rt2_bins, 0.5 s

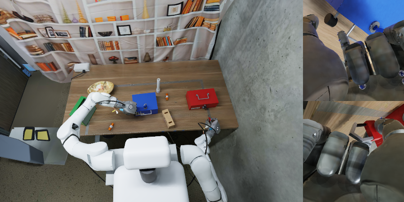R 344 -511 53, 69 1 -73, -1 100 0, 6, tips -49 -153 230, -49 -164 229, -27 -142 136, -6 -143 132, 16 -145 129. L 418 108 121, 26 0 -97, 6 -100 2, 38, tips -50 146 227, -49 193 228, -21 153 127, 0 156 123, 20 157 118. Camera -143 -14 1345, 47 -3 -88, -8 -100 -1

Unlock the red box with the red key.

0 136 129 125 129 131 127 255 128 128 128 128 128 128 128 128 128 128 128 128 128 128 128 127 124 123 129 128 128 148 128 128 128 128 128 128 128 128 128 128 128 128 128 128 128
